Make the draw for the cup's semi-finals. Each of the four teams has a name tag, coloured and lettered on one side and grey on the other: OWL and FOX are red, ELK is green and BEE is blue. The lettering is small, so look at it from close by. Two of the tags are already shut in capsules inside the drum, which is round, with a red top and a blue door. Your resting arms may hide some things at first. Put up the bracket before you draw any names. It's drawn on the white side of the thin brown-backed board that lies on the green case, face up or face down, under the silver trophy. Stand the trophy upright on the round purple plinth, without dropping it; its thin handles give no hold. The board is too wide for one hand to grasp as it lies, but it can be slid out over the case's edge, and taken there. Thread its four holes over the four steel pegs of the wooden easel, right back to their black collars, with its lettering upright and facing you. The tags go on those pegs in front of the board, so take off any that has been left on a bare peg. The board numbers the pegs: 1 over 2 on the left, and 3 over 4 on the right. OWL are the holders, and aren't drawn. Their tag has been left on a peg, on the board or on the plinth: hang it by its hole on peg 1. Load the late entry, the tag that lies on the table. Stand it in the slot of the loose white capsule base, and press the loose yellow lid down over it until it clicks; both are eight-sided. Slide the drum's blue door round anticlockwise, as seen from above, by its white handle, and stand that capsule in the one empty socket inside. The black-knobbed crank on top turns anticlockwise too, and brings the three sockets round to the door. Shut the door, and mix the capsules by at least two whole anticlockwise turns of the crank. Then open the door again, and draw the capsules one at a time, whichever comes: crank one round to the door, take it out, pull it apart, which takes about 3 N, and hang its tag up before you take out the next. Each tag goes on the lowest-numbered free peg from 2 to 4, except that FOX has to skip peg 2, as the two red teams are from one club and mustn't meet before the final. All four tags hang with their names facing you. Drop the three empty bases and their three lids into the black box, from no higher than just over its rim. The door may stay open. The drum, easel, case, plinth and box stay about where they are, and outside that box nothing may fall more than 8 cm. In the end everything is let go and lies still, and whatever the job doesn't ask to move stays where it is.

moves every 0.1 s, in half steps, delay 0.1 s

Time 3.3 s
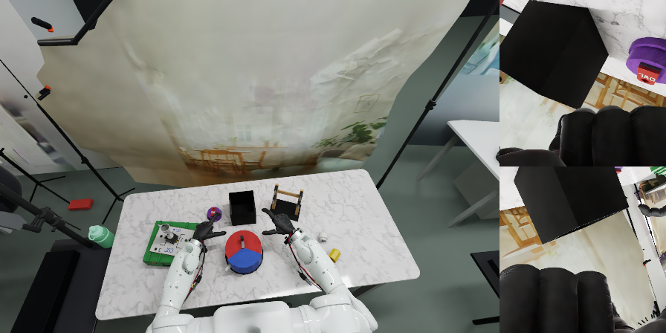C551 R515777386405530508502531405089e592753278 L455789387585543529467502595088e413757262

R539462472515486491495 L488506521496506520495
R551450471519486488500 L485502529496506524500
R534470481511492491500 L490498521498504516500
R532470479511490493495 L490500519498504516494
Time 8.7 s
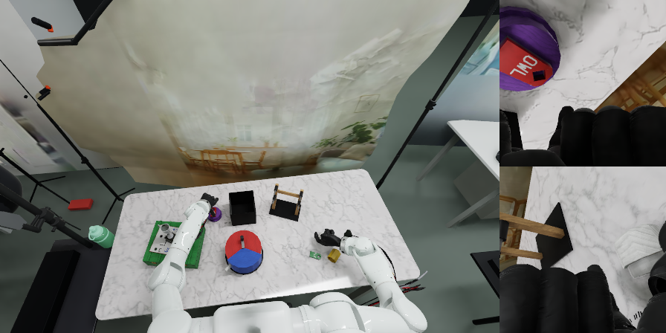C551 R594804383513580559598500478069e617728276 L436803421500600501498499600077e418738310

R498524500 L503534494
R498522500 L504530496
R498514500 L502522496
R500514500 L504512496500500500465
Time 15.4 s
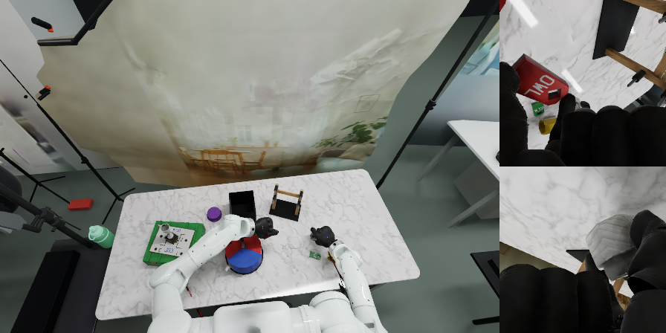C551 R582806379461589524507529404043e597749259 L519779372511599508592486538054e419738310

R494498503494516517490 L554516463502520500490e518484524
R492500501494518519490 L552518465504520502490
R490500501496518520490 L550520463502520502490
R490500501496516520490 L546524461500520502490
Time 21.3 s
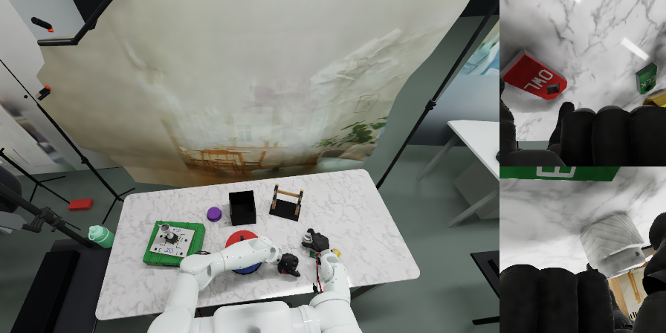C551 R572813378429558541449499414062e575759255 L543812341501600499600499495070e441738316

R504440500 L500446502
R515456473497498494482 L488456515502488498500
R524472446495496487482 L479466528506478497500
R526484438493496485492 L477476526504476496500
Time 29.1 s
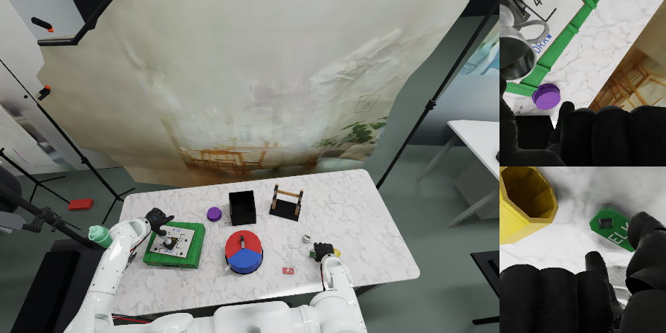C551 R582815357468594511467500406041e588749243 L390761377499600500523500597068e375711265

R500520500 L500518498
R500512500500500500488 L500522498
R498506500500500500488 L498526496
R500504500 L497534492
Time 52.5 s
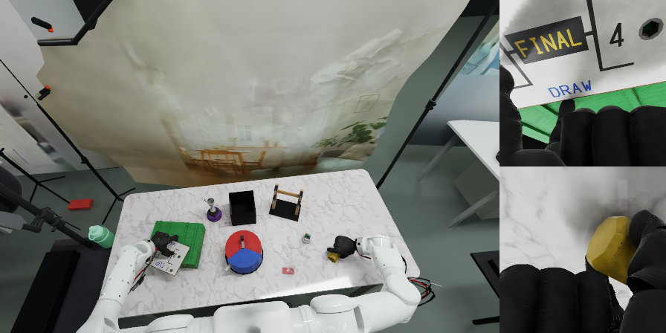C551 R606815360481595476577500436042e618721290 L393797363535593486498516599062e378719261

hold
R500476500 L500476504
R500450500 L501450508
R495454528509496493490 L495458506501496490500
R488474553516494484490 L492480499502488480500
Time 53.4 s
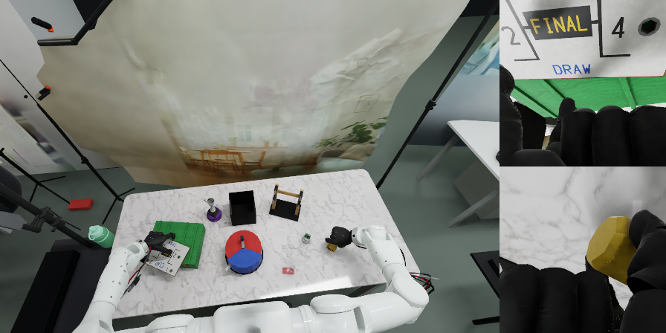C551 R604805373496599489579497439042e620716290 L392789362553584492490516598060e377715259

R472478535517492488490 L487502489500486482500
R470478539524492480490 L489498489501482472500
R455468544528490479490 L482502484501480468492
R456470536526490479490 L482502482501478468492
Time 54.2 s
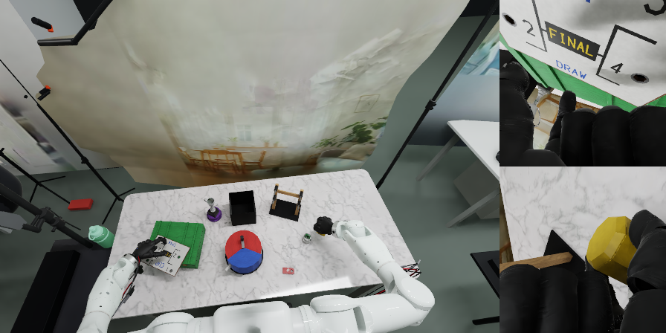C551 R591794390524593527584494446042e622712288 L387788358582556513471521594045e377715254

R454474519528492481490 L490504477503476472494
R452476513528492481490 L491506473501476474500
R450484501528492481490 L495504473501474474500
R454484497528494481490 L497504474503474474500
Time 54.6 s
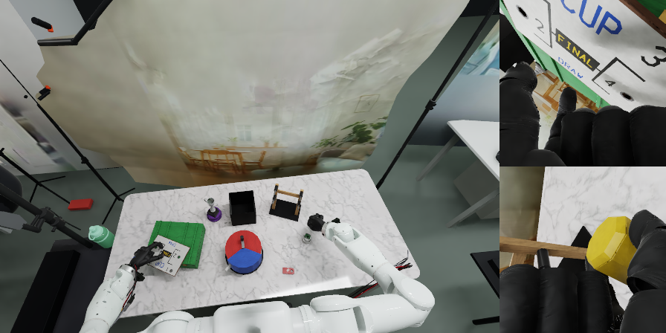C551 R583788395535581547586492449042e622713287 L385788354588538529460526588037e377714251

R452490483528494483490 L497506470500474476500
R452492477530494485490 L497506470500472476500
R454500459530496487490 L501504468500472476500
R457502447530498487490 L502506466500472476500
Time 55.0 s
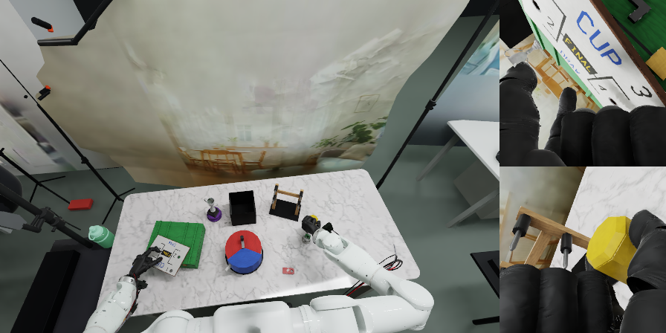C551 R575783392544559567586493449042e622714285 L384788348584519551446533577037e377711246

R457508433530498487490 L502506466500470478500e505496472
R457510427529500489490 L504506466500470478500e507500469
R471516449515500495490 L504504478501482486500
R474518455513500495490 L502504478501482486500
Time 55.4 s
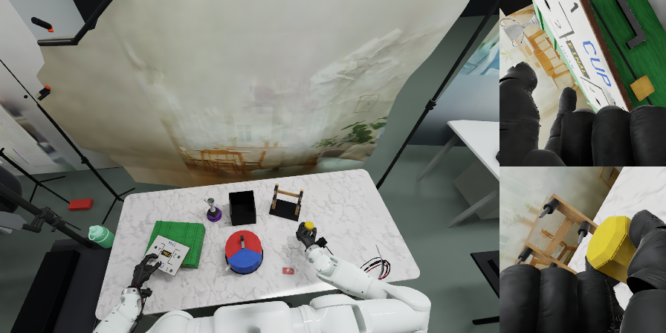C551 R567784381548542577586496449042e621718281 L384789342576508565438541567037e377709242

R477508453523500490490 L498498476502472482500
R478518460513500495490 L504504466500468478500
R492518481 L505506466500468478500
L505506470498468476500
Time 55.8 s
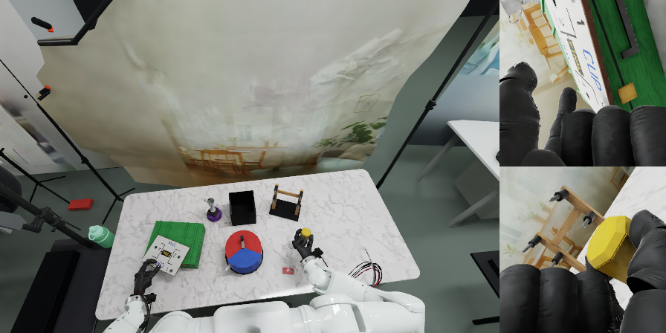C551 R564785375550531581585498448042e620722279 L383788337560497580431549554037e379709238

L507504473498470476500
L507504475498470476500
L506506477498470476500
L508506479499472474500
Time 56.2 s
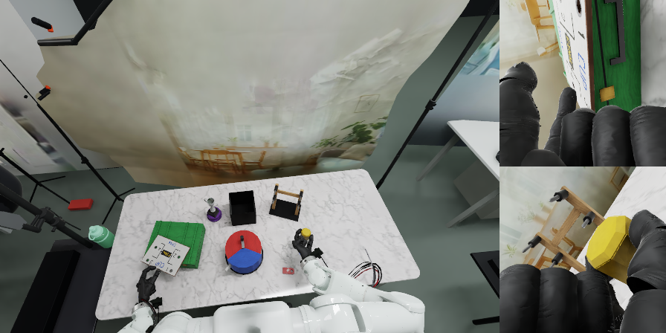C551 R564785375550531581585498448042e619722279 L384789333543490590430560540037e381710233

L508506481499474474500
L510506483497474474500
L510506485497474472500
L511506487497478470500
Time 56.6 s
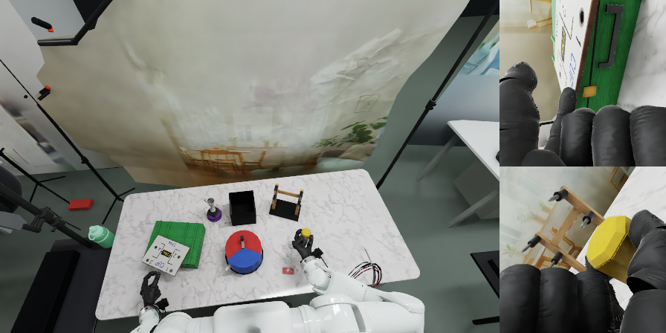C551 R564785375550531581585498448042e619722279 L385791329520485597438575524037e384712229

L511508489497478470500
L515510493495480469500
L515510495495480467500
L516508500495482467500e514508481
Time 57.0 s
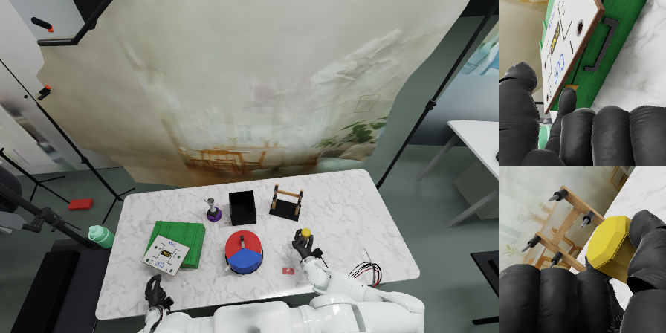C551 R564785375550531581585498448042e619722279 L387793327504486599452586514037e385713226

L516510500495482467500e516510482
L516510500498482466500
L516510502498484466500
L510502505498490480500
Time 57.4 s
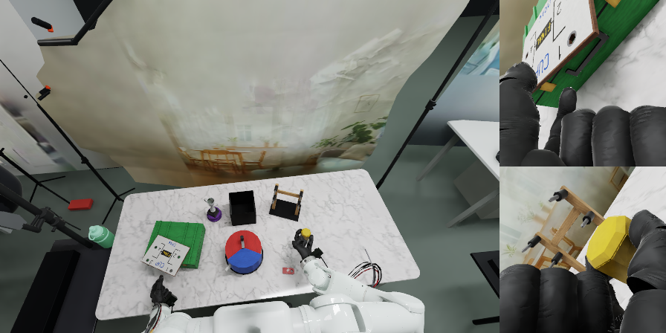C551 R564785375550531581585498448042e619722279 L390796326488491599473596505037e387714223

L506500505500492484500
L508506501498490480500
L510506503498490480500
L507504507498490478500
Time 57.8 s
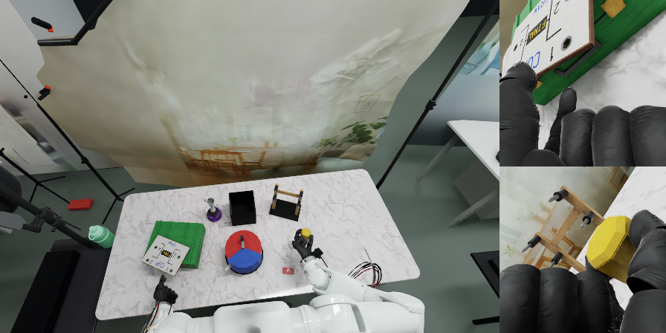C551 R564785375550531581585498448042e619722279 L392798326479496598489599501037e389715222

L507504511498488476500
L505502511498490484500
L501498508501496494500
L499496506
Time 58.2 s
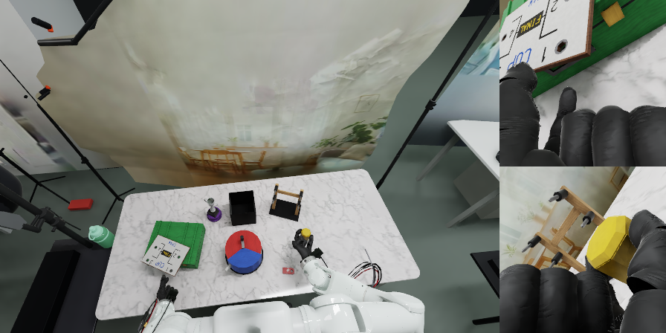C551 R564785375550531581585498448042e619722279 L393799327473501596500600500037e390716221

hold
hold
hold
R511502509
R522504516
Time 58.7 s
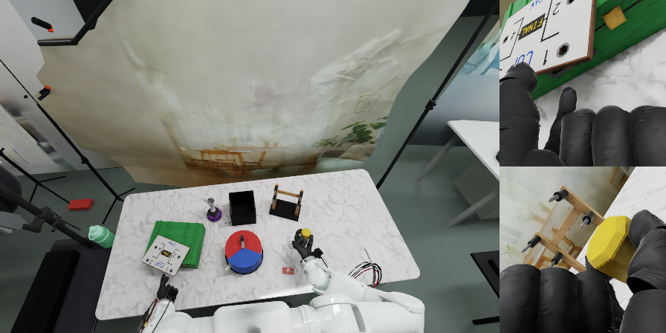C551 R565786375550532581585498448042e619722279 L393799328473500596500600500037e390717221

R530504521500500502490
R532504523
R520510516
R507514507
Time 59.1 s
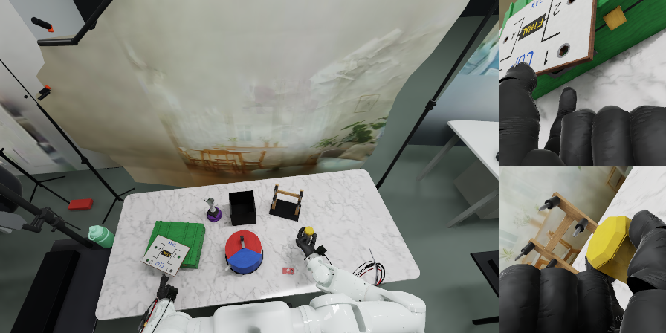C551 R570787379550532581585498448042e620722280 L393799328473500596500600500037e390717222

R498526502 L492504521
R498534500 L484506539
R500526500 L487502533
R498526500 L491500529
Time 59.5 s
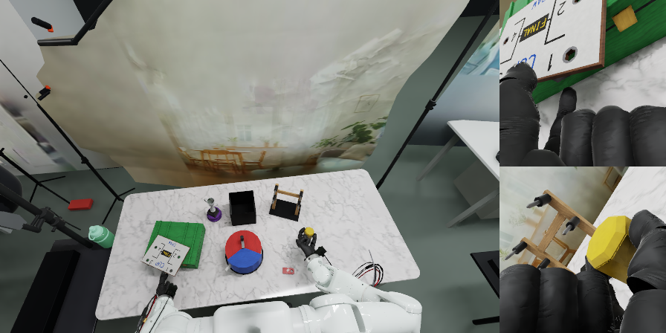C551 R570793379550532580585498448042e618726280 L391799333473500596500600500037e389720224

R498528502 L495502528
R498528500 L495498528
R500520500 L499500514500500500464
R498518500 L500502502500500500464
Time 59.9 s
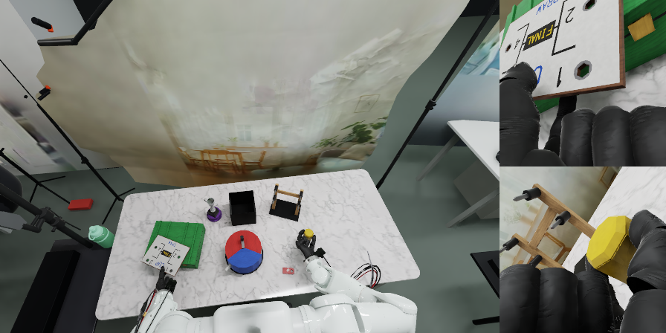C551 R570797379550532581585498448042e616729280 L390799337473500596500600500023e389722227

R498518500 L502502498500502500493
R498516500 L502502498
R498516500 L502502496
R498516500 L502502498
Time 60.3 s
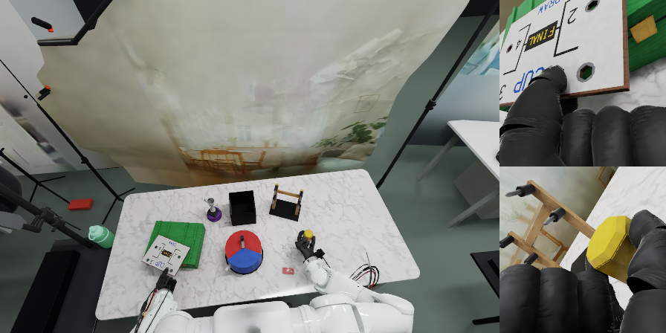C551 R570800379550532581585498448042e615731279 L390799337473499596500600501002e389722227

R498512500
R498508500
R498508498
R498508496
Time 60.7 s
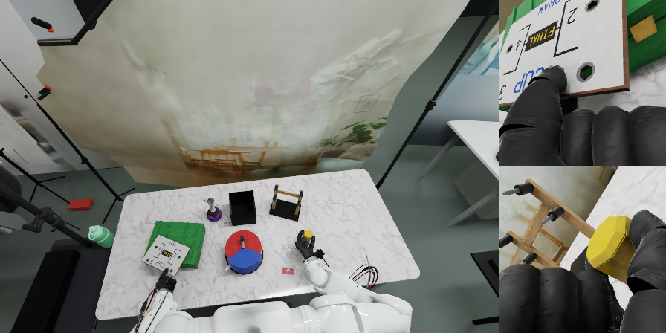C551 R570801380550531581585499448042e614732280 L390799337474499596500600501002e388721227

R498508496
R498508496
R498508496
R498508496
R498508496
R498508496
R498508496
R498508496
R498508496
R498508496
R498508496
R498508496
R500504498 L500494498
R500500500 L500486498
R500500500500498500514 L498472500
R500502498500498500511 L493462505
R500502498500500500506 L493460507
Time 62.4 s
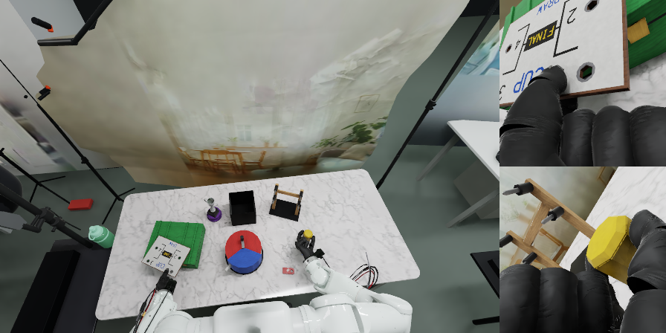C551 R570801380550531581585499448045e614732280 L391797336474501597501600499002e388720226

L493472507
R500500500500500500516 L495476506
R500500500500500500516 L495476508
R498500500500500500509 L495474508
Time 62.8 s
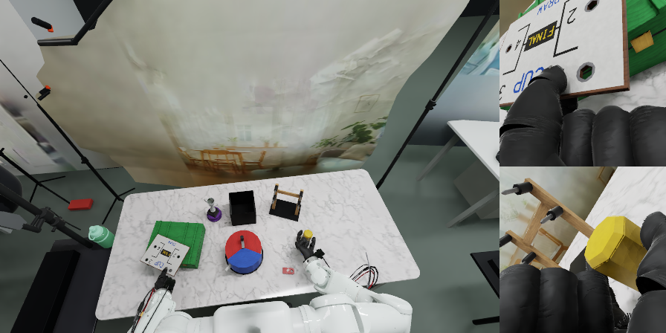C551 R570801380550531581585499448057e614732280 L391793336474501597501600499002e387717225

L493474507
Re503494510 L493474505
Re503494510 L493474505
R502496502 L495480506
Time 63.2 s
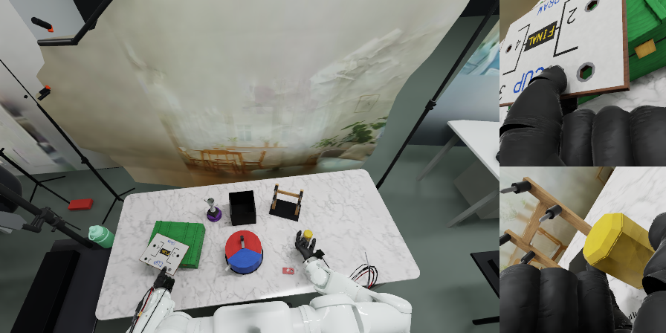C551 R570802379550532581585499448061e614732280 L391790336474501597501600499002e387716225

R502496502 L495488508
L493490505
L493490505
L493490507
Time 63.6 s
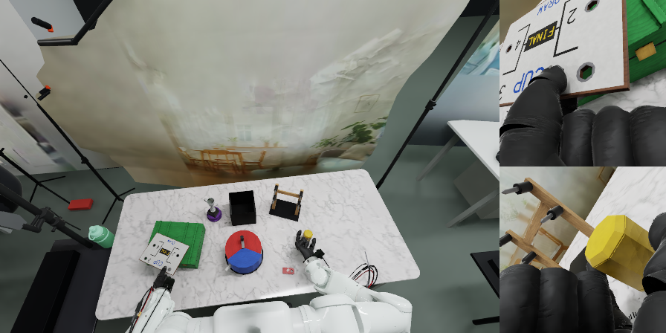C551 R570801380549531581586499448061e614731281 L391789336474501597501600499002e387715224

L493492507
L495492506
L496494504
L498496502
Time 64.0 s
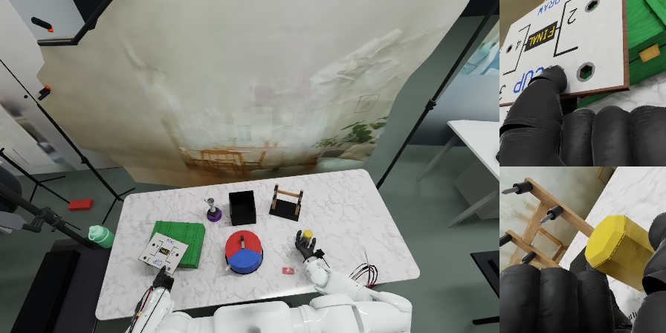C551 R570801380550531581585499448061e614731281 L390788337474500596500600500002e387715224

hold
hold
hold
hold
hold
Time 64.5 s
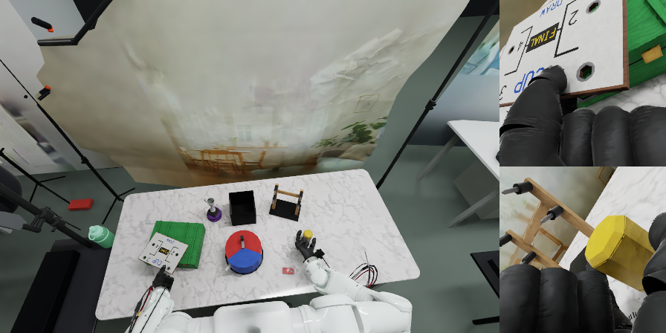C551 R570801380550531581585499448061e614731281 L390788337474500596500600500002e387715224

hold
hold
R498480496 L520486516503508508500
R495462491 L541472534507518515500
R495462491 L544472537507520513500
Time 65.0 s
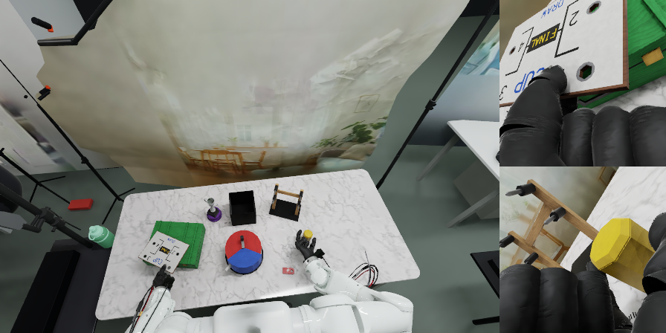C551 R570798379550531581585499448061e615729281 L392786339477497597496600502002e386715226

R493456491 L548466539506524517500
R493446489 L558458546508528523500
R490442497497510512496 L567450555510532523500
R487448507492522523500 L565450555510532523500
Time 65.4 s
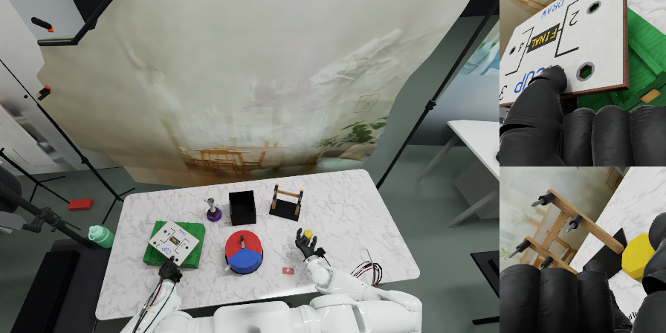C551 R569789378551533580584500446061e619723281 L402778347496490599483598509002e382714233

R481448512491524527494 L565450555510532523500e488508541
R480444516493524527500 L565448555512530523500e492514537
R480442516495526528494 L563448555512530523500
R480442516495526528500 L563448553512530523500
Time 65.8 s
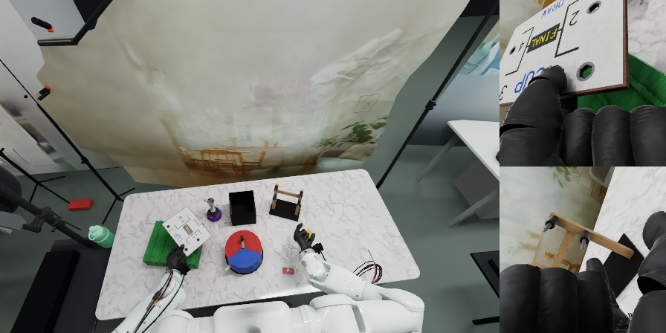C551 R567779380557550565570511430053e619723282 L417767359523484596469592523002e379716242

R480444516493524527493 L561448551512530523500
R480442518493524527495 L561448551512530523500
R480446518495522528493 L558454546510526523500
R482450518497518528500 L552458542510524523500
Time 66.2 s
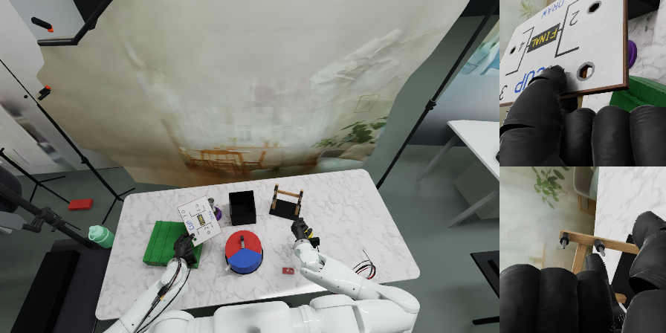C551 R563769382557565551554518418043e616727284 L429758369546483587460584537002e380720249

R489464513498512520500 L537470530509516515500
R489464513496512520496 L537472528509516515500
R485466512493514525500 L549472531508522521500
R486466515498510520500 L538474526506516517500
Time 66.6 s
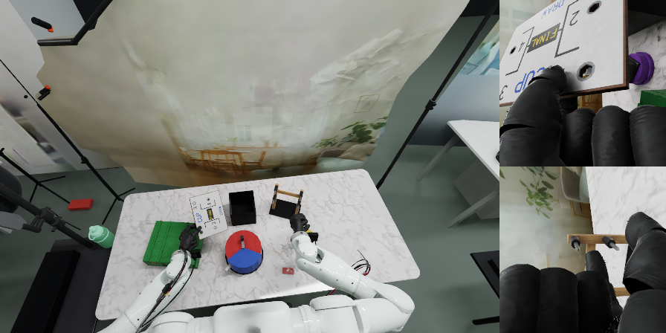C551 R561763384550576542542522412036e614730286 L439752374560486579455575548002e381725254

R488468515498508520500 L538474526506516517500
R487468513493510527500 L549474529508522523500
R491470513498508520500 L536478524509516515500
R488470515500508522500 L538478524509516515500
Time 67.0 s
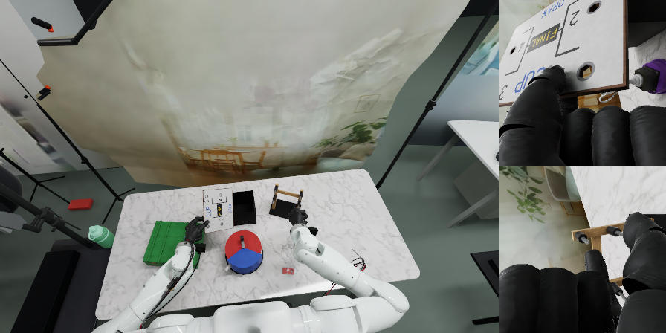C551 R559758386541583537534524409036e612733289 L446748379570490571453568556002e382728259

R483472512495508532500 L550480525510522523500
R491474513498506520500 L536480520507514515500
R492476515500504522500 L534484518506514517500
R482478514495502532500 L550484521509520525500
